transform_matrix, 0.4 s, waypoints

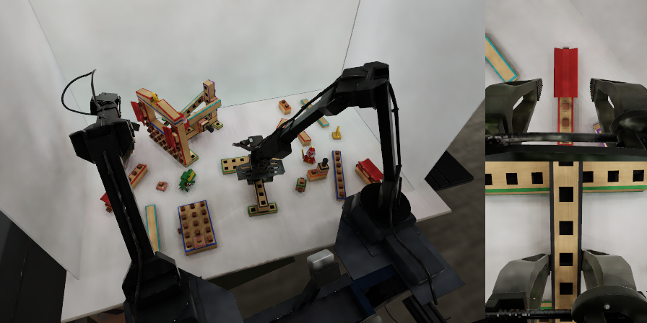R 295 -72 42, 26 -7 -96, -24 -97 1, 31. L 453 366 147, -33 33 -89, 70 72 1, 56. Camera -220 190 828, 60 -24 -76, -38 -92 -1
right matrix: 0.934 -0.242 0.263 0.295 -0.231 -0.970 -0.073 -0.072 0.272 0.007 -0.962 0.042; gripper: 0.031
left matrix: -0.639 0.696 -0.326 0.453 0.613 0.718 0.330 0.366 0.464 0.011 -0.886 0.147; gripper: 0.056

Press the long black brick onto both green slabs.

right matrix: 0.944 -0.202 0.261 0.294 -0.192 -0.979 -0.064 -0.070 0.269 0.010 -0.963 0.043; gripper: 0.000
left matrix: -0.640 0.695 -0.327 0.453 0.613 0.719 0.329 0.367 0.464 0.010 -0.886 0.147
